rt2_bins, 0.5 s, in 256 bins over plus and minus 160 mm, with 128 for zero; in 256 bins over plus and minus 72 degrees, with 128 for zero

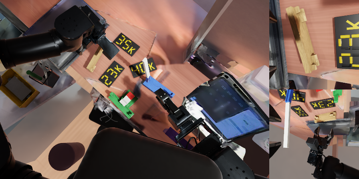R 286 -20 217, 59 76 -27, 13 24 96, 38. L 421 330 83, -8 29 -95, -91 37 19, 77. Camera 154 28 853, 19 6 -98, 31 -95 0

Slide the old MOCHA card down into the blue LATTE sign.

0 128 128 128 128 128 128 164 198 64 111 103 121 132 69
